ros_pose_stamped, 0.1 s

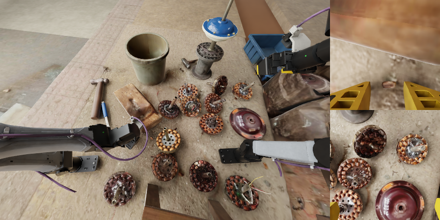R 277 -445 315, 46 -1 -89, 1 -100 1, 93. L 127 136 13, 33 -24 -91, -63 -77 -2, 30. Camera -33 -5 617, 45 -5 -89, -5 -100 3
right_pose: {position: {x: 0.2772, y: -0.4446, z: 0.3150}, orientation: {x: 0.972, y: 0.008, z: 0.236, w: 0.005}}
right_gripper: {position: 0.0930}
left_pose: {position: {x: 0.1271, y: 0.1355, z: 0.0135}, orientation: {x: 0.920, y: -0.331, z: 0.203, w: 0.060}}
left_gripper: {position: 0.0303}

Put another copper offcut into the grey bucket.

right_pose: {position: {x: 0.2772, y: -0.4445, z: 0.3152}, orientation: {x: 0.972, y: 0.008, z: 0.236, w: 0.005}}
left_pose: {position: {x: 0.1277, y: 0.1327, z: 0.0105}, orientation: {x: 0.918, y: -0.336, z: 0.199, w: 0.068}}
left_gripper: {position: 0.0306}
